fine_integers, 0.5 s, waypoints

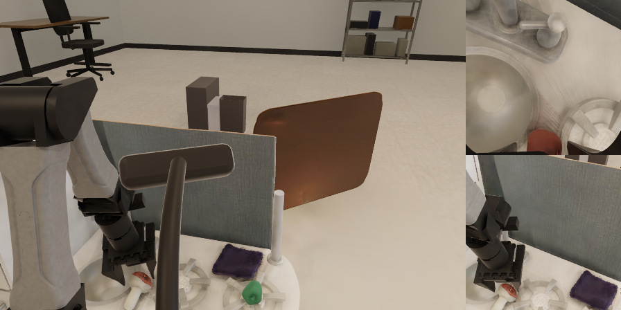R 275 54 35, 33 1 -94, 41 -90 14, 63. Camera -190 -291 616, 86 23 -45, 25 -97 0
27515,5350,3514,29552,6740,5023,6346

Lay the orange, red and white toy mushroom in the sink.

26914,4793,2595,29445,6339,4792,3499
